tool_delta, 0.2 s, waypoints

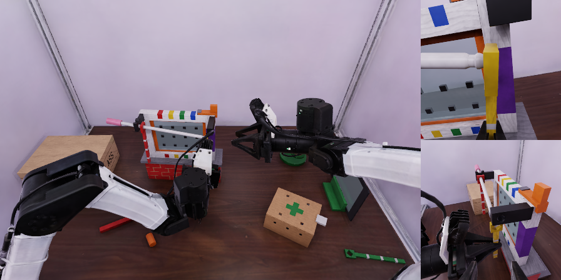R 68 395 483, -92 19 34, 34 0 94, 34. L -27 489 518, 8 -1 100, 98 16 -8, 6. Camera 663, -1 64 77, 100 1 0

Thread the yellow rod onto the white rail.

R500500500500500500499 L501497500501500500494
